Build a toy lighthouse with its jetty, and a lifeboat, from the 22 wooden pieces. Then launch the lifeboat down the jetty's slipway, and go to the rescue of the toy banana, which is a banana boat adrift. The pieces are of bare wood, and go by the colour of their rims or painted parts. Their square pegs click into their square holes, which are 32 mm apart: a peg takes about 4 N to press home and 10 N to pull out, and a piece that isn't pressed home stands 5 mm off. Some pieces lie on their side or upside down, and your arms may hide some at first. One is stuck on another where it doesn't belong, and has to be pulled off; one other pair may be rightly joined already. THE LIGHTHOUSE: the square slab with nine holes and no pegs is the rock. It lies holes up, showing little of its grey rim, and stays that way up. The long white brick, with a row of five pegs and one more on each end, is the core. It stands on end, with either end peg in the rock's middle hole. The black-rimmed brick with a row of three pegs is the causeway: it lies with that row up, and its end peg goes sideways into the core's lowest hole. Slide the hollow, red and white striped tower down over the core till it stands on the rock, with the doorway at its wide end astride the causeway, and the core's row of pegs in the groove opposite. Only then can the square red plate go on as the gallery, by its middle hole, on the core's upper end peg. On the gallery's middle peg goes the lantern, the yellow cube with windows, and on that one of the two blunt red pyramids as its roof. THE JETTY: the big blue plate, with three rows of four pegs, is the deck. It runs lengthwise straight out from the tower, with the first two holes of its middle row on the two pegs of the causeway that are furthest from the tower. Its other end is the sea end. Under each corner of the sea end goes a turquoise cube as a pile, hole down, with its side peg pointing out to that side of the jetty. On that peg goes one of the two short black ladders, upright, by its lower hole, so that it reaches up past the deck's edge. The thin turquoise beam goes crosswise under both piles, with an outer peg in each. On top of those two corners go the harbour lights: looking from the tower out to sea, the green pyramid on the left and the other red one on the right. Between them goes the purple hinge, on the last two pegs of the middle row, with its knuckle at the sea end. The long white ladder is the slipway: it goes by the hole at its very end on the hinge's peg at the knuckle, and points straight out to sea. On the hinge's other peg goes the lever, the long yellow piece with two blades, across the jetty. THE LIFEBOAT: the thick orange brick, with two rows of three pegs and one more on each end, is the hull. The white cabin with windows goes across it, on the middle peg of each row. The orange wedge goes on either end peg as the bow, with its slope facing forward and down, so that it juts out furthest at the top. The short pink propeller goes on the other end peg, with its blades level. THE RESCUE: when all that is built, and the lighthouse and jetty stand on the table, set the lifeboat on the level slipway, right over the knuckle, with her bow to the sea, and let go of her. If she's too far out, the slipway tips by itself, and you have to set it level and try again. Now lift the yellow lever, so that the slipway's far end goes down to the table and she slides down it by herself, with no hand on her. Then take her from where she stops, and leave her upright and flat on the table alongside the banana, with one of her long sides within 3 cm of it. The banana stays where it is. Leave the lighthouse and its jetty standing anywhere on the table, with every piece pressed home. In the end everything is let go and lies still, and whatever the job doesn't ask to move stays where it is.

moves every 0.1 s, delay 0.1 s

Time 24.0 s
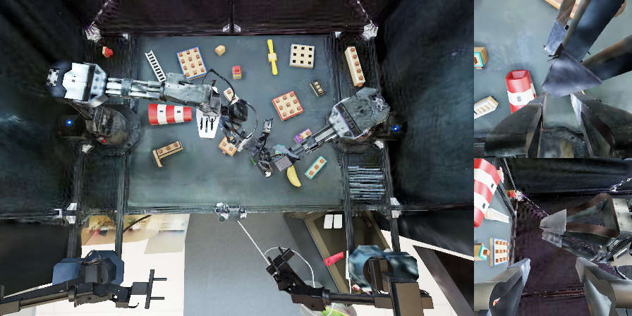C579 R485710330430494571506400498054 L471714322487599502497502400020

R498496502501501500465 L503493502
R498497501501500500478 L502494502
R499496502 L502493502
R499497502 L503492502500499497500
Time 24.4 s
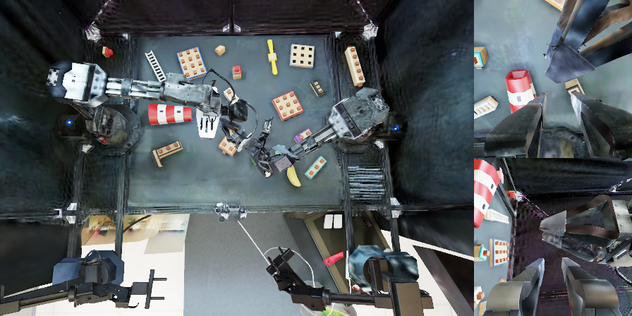C579 R485710330430494571506400498020 L471714322487599502497502400020

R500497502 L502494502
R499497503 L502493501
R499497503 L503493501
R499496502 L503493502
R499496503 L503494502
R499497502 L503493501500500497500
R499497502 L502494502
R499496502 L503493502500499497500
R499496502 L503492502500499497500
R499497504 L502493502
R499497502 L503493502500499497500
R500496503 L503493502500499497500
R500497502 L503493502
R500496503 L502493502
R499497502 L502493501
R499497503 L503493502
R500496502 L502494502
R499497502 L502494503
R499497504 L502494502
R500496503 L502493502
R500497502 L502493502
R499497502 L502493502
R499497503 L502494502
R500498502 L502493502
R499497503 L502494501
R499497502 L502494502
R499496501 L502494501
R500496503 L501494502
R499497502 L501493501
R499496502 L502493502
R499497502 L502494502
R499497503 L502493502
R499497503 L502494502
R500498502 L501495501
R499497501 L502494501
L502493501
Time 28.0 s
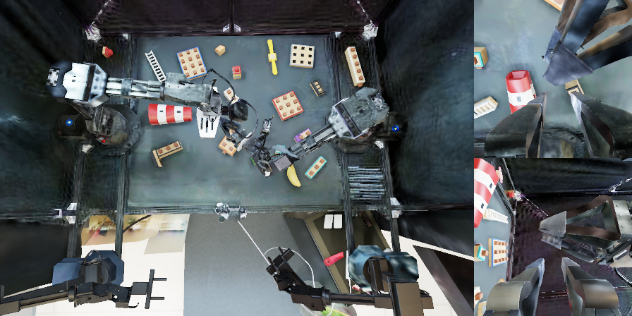C579 R485710331430494571506400497020 L471714322487599502498502400020

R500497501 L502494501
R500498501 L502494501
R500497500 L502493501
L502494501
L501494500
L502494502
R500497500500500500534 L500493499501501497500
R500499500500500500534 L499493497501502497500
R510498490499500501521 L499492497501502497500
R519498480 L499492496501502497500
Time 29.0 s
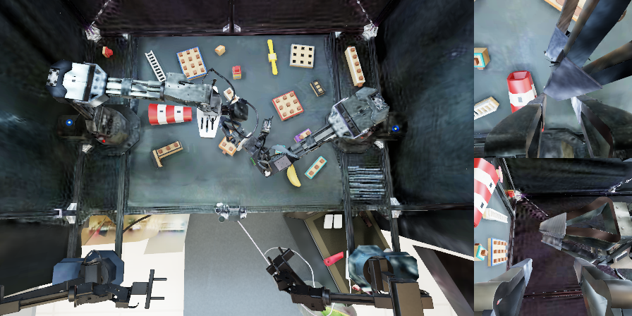C579 R485710331431494572506400497052 L471714322487599503497503400020

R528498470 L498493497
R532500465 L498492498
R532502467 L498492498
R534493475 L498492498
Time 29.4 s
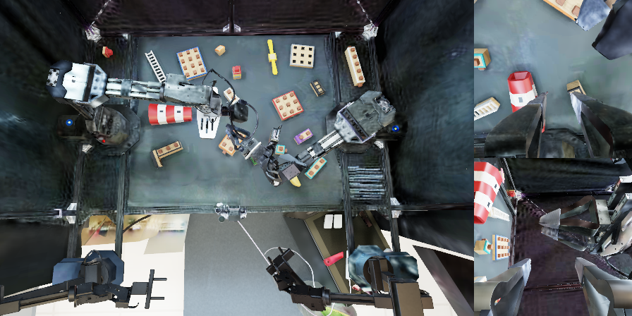C579 R494710320431493572506400497052 L471714322488599504497503400020

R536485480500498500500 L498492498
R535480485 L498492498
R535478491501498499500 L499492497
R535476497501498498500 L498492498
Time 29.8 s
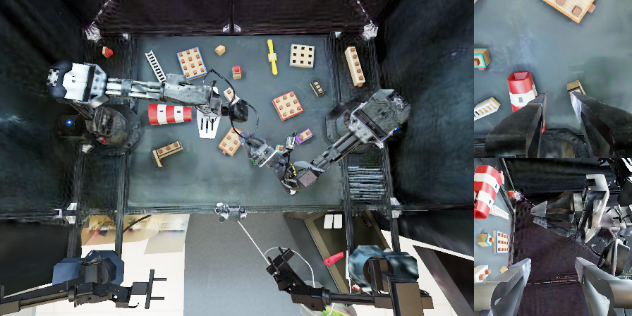C579 R505703315429493570507400497052 L471714322488599504497503400020

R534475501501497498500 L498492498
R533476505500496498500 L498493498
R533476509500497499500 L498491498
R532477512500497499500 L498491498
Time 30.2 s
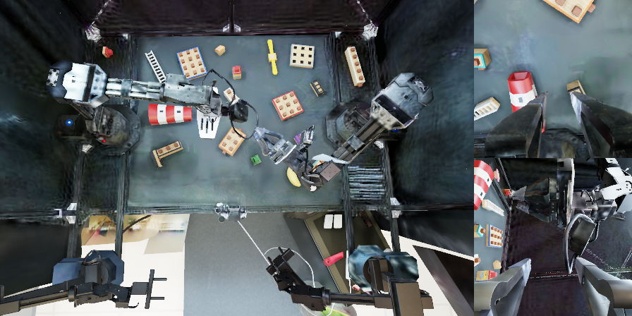C579 R515693317427494568506400498052 L471714322488599504497503400020

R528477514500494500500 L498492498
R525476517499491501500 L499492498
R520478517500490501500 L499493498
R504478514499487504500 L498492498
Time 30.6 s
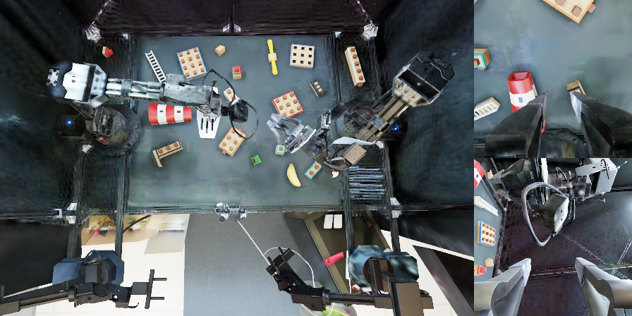C579 R524683324422494563509400501052 L471714322488599504497503400020

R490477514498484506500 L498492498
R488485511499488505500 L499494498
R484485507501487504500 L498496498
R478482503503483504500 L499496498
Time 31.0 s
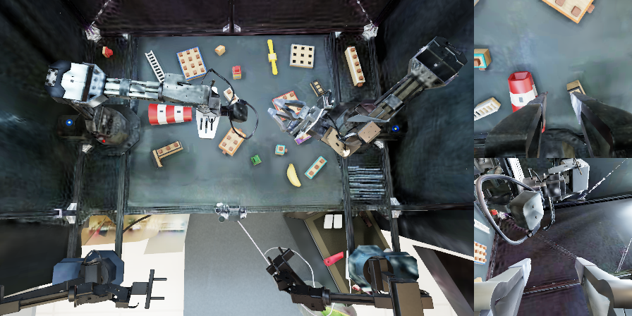C579 R520674328414489550516402506052 L471713322489599504496503400020

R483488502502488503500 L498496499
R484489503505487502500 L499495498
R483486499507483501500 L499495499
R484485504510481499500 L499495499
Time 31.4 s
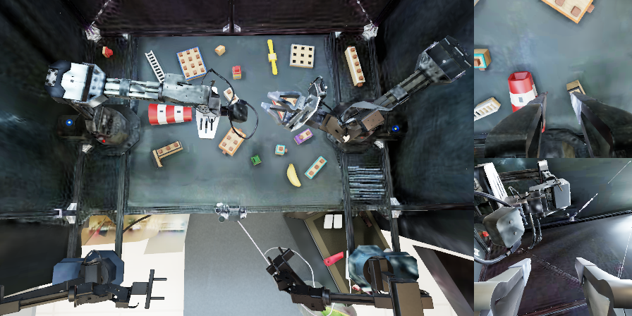C579 R514665329407482533521402506052 L471713321489599504496503400020

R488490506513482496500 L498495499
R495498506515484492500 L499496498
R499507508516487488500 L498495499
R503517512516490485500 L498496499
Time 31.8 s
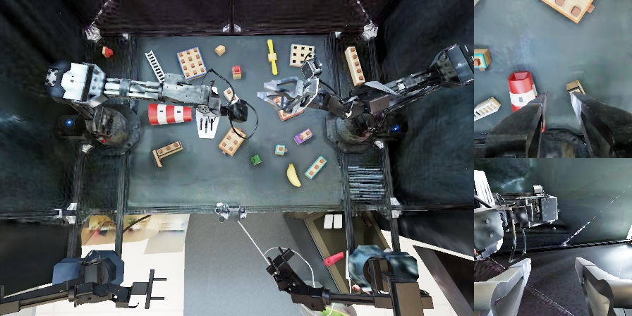C579 R513659332402482512518402493052 L471713321489599504496503400020

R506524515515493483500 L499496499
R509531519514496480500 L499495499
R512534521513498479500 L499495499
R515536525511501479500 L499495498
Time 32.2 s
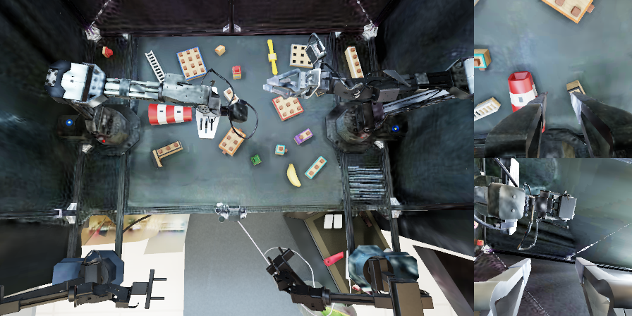C579 R517664339400498504501403475052 L471713321489599504496503400020

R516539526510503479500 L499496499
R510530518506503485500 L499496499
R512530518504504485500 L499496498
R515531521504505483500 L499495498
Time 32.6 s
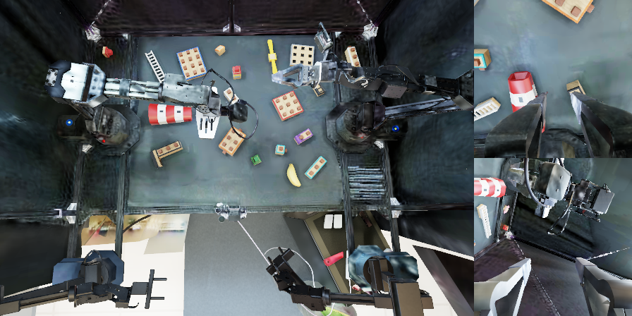C579 R523672346401515508484408465052 L471713321489599504496503400020

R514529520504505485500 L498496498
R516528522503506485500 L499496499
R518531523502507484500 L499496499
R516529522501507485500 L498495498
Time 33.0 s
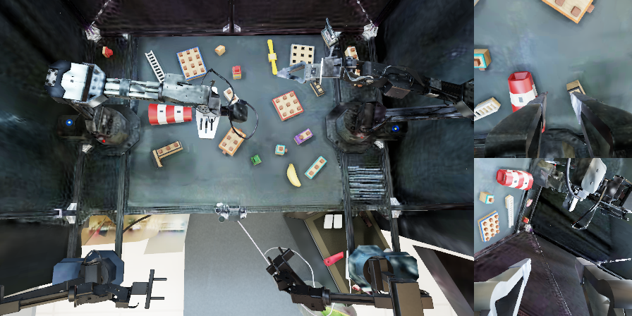C579 R530678354406529516466415460052 L471713321489599504496503400020

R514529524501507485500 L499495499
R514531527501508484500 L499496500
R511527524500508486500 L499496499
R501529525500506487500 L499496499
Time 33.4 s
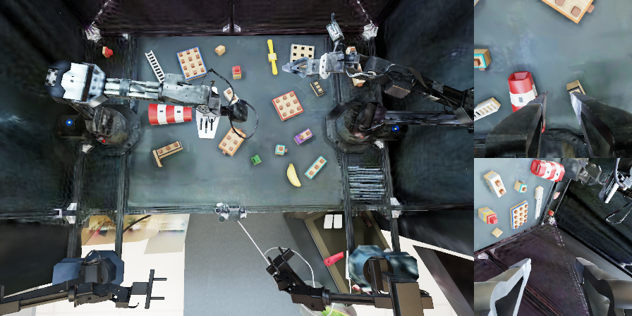C579 R536686363414543527450423460052 L471713321489599504496503400020

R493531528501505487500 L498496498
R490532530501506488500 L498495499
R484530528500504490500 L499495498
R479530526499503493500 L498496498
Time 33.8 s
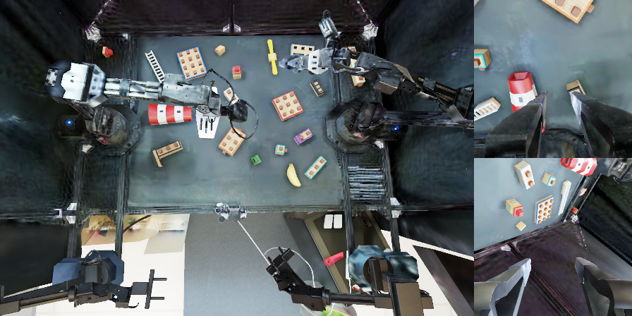C579 R535695372422553533438432461052 L471713321489599504496503400020

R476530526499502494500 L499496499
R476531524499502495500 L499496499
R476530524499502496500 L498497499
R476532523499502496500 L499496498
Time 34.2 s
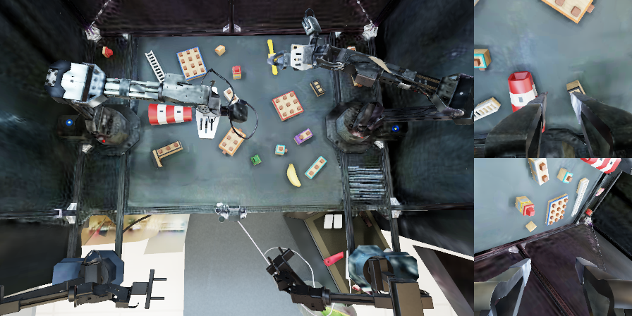C579 R528706381427559535432438461052 L471713321489599504496503400020

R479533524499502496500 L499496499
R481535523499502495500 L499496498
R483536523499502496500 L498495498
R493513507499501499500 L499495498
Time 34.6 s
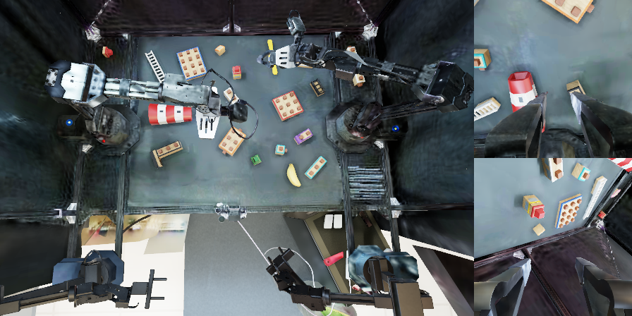C579 R522717388431563536428442462052 L471713321489599504496503400020

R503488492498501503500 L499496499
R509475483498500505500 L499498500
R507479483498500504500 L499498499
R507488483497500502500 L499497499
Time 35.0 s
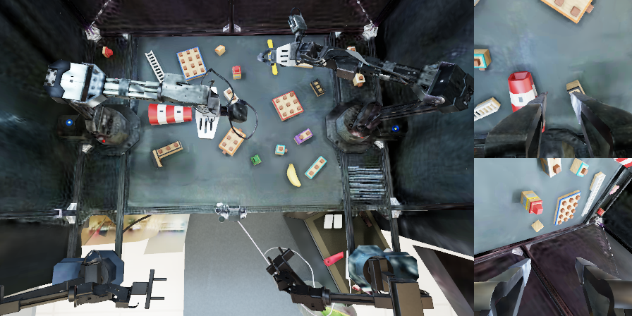C579 R524710386428559537430439462052 L471713321489599504496503400020

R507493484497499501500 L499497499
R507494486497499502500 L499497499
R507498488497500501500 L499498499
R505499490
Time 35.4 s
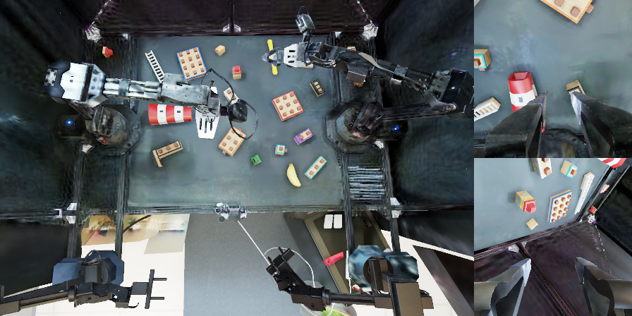C579 R527705383426557536432437461052 L471713321489599504496503400020

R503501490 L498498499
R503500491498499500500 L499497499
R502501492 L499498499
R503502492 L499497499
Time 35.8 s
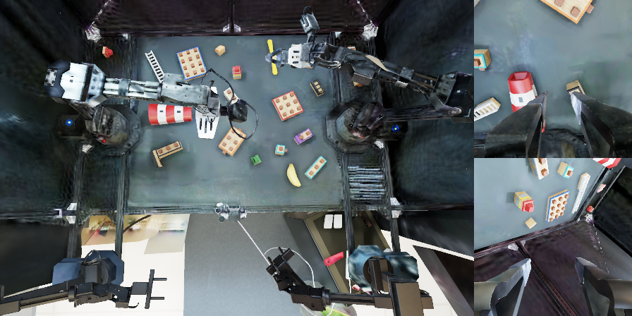C579 R528702381426556536433437461052 L471713321489599504496503400020

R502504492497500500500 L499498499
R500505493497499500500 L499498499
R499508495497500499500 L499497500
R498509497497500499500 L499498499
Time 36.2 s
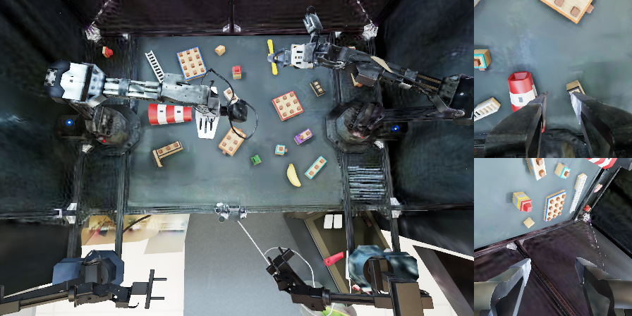C579 R529701379425556536434436461052 L471713321489599504496503400020

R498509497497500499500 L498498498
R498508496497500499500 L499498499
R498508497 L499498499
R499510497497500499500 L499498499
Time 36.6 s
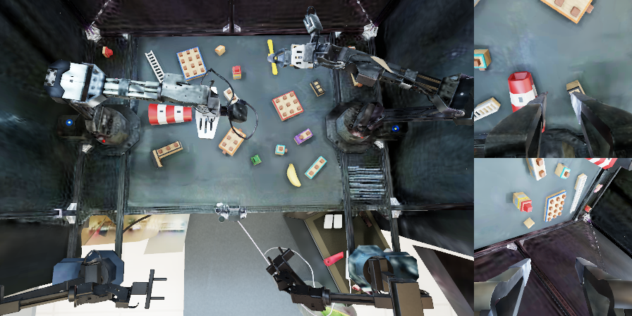C579 R530701380425556536433436462052 L471713321489599504496503400020

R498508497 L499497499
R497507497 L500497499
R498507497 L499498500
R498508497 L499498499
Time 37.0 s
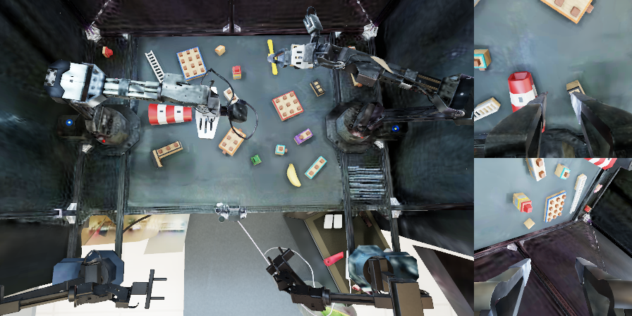C579 R529701379425556535434436462052 L471713321489599504496503400020

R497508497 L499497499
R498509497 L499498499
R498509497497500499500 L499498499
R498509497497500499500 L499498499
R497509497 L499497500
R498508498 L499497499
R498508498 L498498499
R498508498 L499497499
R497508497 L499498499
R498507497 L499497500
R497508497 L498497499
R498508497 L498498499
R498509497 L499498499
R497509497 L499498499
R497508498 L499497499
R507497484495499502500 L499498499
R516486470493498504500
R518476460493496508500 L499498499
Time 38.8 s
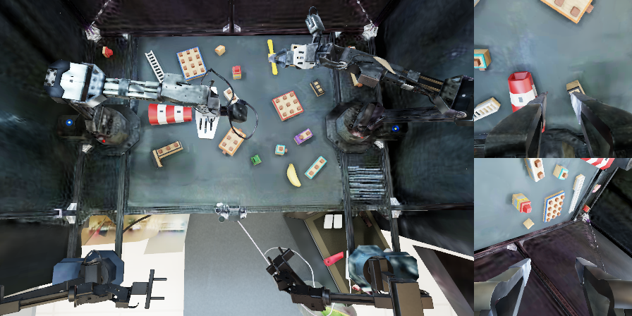C579 R532697376423554534436433463052 L471713321489599504496503400020

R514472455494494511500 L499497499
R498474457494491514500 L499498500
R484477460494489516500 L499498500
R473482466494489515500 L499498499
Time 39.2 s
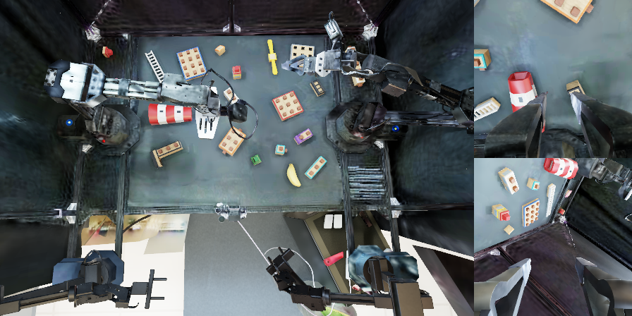C579 R534685362412541524452421460052 L471713321489599504496503400020

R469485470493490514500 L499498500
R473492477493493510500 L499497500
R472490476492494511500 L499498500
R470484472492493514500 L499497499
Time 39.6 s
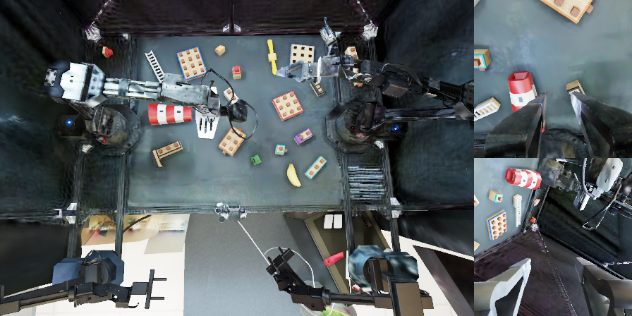C579 R526678353405527514470413461053 L471713321489599504496503400020

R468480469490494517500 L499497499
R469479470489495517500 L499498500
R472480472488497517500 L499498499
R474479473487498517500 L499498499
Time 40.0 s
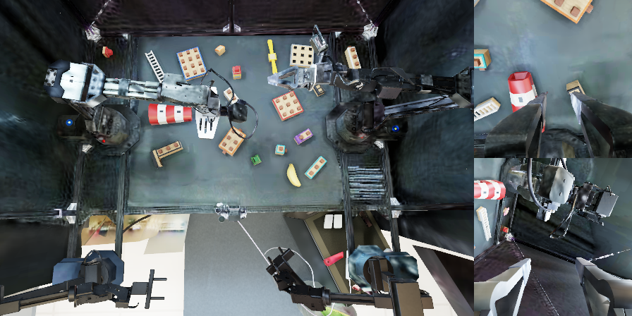C579 R517670343400507505492405469053 L471713321489599504496503400020

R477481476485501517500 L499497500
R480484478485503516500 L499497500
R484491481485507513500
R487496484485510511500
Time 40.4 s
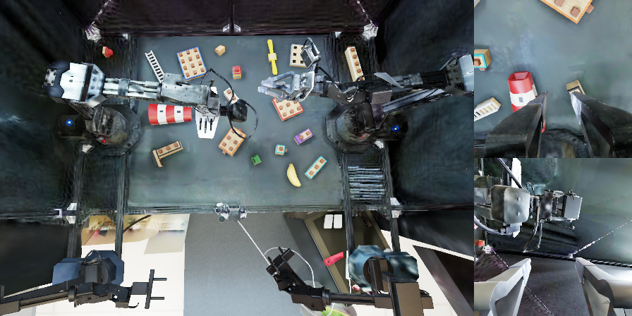C579 R511663335401488509511402486053 L471713321489599504496503400020

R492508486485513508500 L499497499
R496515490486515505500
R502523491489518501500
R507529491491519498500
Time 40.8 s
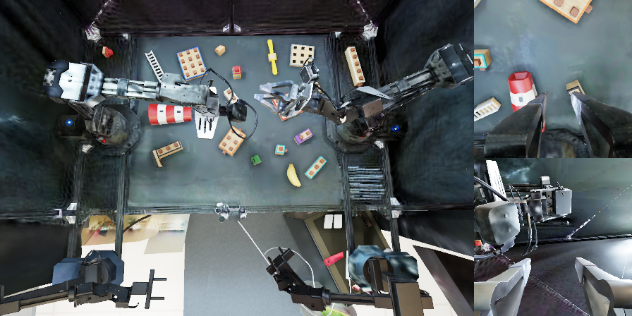C579 R511665332406483529518402499053 L471712321490599504496504400020

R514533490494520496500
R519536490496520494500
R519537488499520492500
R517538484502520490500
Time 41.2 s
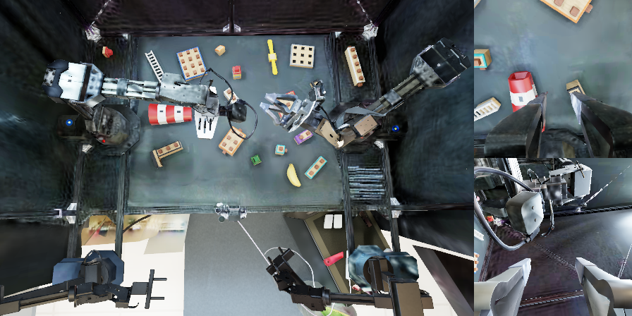C579 R518676330415490552513401502053 L471712321490599504496504400020

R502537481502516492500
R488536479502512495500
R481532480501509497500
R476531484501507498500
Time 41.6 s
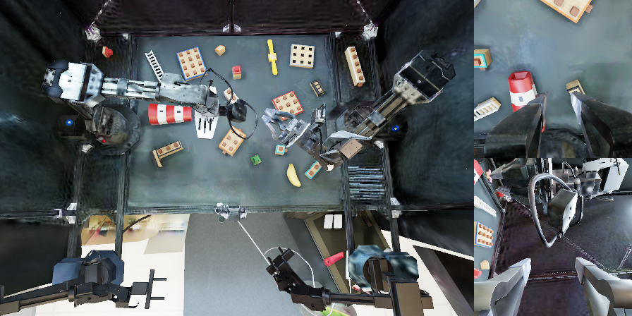C579 R517687325425495565506400498053 L471712321490599504496504400020

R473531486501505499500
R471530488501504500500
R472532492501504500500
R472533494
